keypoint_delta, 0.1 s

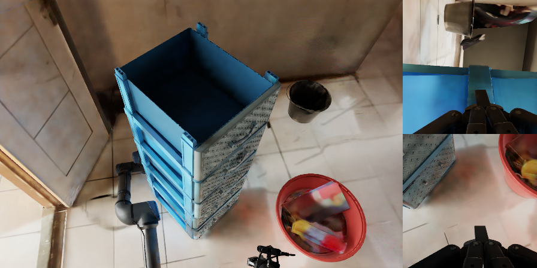R 287 1270 205, 12 88 45, 98 -4 -19, 0. L -83 1621 945, 96 1 28, -1 -100 9, 0. Camera 1845, 2 84 54, 100 -3 0

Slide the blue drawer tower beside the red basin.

R500500500504500499496500501 L515496497502500494502500494
